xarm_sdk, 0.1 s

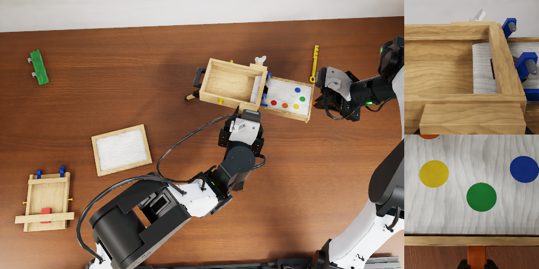R 388 -275 153, 19 60 -78, 96 -29 1, 9. L 372 -95 149, 95 -29 -12, -29 -96 2, 44. Camera 27 32 896, 37 -2 -93, -5 -100 0
right.set_servo_cartesian([388.3, -275.3, 152.6, 179.3, -38.7, 73.9])
right.set_gripper_position(77)
left.set_servo_cartesian([372.1, -94.6, 148.6, 171.1, -83.1, -8.1])
left.set_gripper_position(397)

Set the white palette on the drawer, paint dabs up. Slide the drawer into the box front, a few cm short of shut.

right.set_servo_cartesian([388.8, -271.9, 152.6, 179.9, -38.8, 73.3])
right.set_gripper_position(0)
left.set_servo_cartesian([372.1, -94.6, 148.6, 170.5, -83.1, -7.4])
left.set_gripper_position(0)
